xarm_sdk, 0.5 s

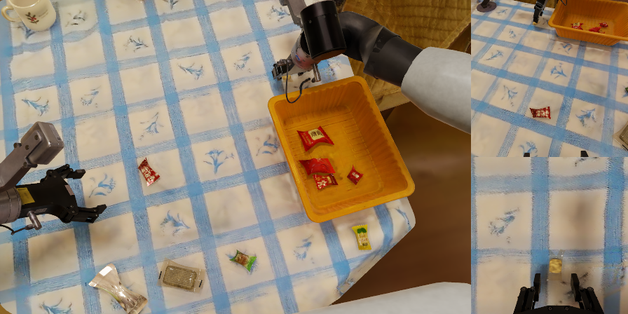R 603 -203 46, 34 0 -94, -1 -100 0, 41. L 410 236 144, 22 -61 -76, -94 -33 -1, 70. Camera 119 53 861, 37 -10 -92, -27 -96 0
right.set_servo_cartesian([602.9, -203.3, 46.0, -179.8, -19.7, -0.7])
right.set_gripper_position(494)
left.set_servo_cartesian([409.5, 236.4, 143.7, -179.6, -40.2, -71.0])
left.set_gripper_position(842)

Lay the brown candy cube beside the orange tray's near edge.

right.set_servo_cartesian([616.9, -204.5, 21.5, -180.0, -19.7, -6.9])
right.set_gripper_position(474)
left.set_servo_cartesian([409.4, 237.7, 143.0, -179.6, -40.0, -70.9])
left.set_gripper_position(850)
